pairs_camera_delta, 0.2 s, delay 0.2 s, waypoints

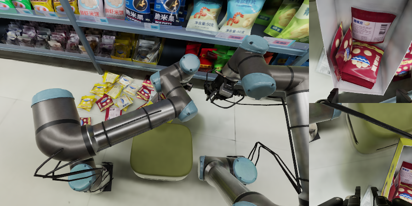R 268 -20 734, -15 52 84, -92 -39 8, 19. L 128 -101 873, -2 14 99, -88 -48 5, 88. Camera 1003, -2 -46 -89

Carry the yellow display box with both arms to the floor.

R: position x=-29 y=+11 z=+12 rotation rx=-1.4 ry=-1.2 rz=+1.8 grip=+1 | L: position x=-26 y=-6 z=+2 rotation rx=+0.1 ry=+0.0 rz=+0.0
